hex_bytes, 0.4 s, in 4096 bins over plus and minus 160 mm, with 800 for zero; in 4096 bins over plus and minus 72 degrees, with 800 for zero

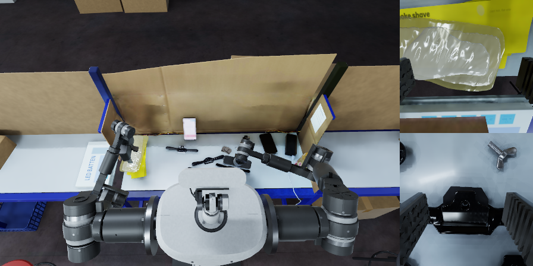R 184 1238 610, 1 94 35, 97 7 -22, 57. L -412 1166 641, -1 100 -2, 0 -2 -100, 80. Camera 1281, -1 83 56, 100 2 0

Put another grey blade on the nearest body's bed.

80B7ED7407856ED7E44D6800800800800800800000
